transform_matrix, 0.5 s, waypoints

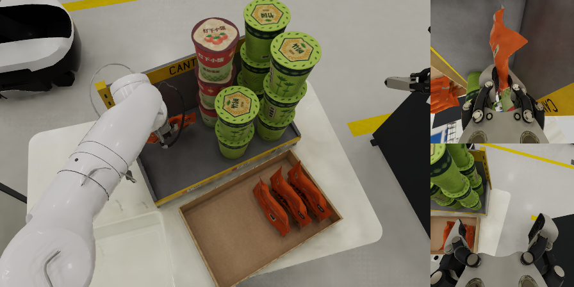R 492 -438 407, 79 21 -57, 25 -97 0, 125. L 635 73 190, 35 -15 -93, 93 17 32, 16. Camera 196 63 897, 44 -13 -89, -28 -96 0
right matrix: 0.557 0.250 0.792 0.492 0.140 -0.968 0.206 -0.438 0.819 -0.004 -0.574 0.407; gripper: 0.125
left matrix: -0.106 0.932 0.346 0.635 0.974 0.167 -0.151 0.073 -0.198 0.321 -0.926 0.190; gripper: 0.016

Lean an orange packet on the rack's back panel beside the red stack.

right matrix: 0.558 0.248 0.792 0.491 0.140 -0.969 0.204 -0.438 0.818 -0.003 -0.575 0.406; gripper: 0.126
left matrix: -0.121 0.926 0.356 0.643 0.974 0.180 -0.138 0.073 -0.192 0.330 -0.924 0.172; gripper: 0.000
